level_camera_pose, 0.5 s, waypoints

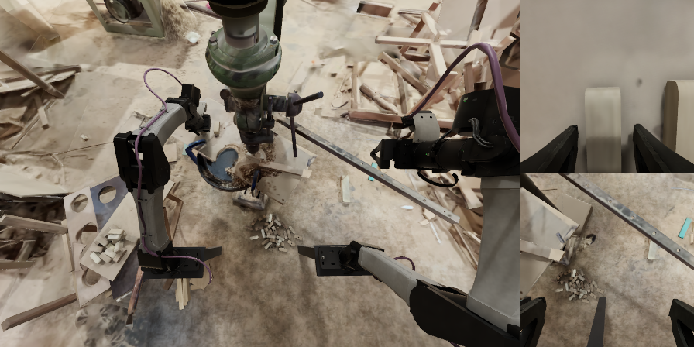R 353 420 211, -1 89 45, 100 1 0, 90. L -258 699 485, 0 94 33, 100 0 1, 40. Camera 720, 1 94 35, 100 -1 0
R588605303499589545600501500090 L436675371500594533600500501040

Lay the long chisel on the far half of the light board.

L425652363494591542594491534045
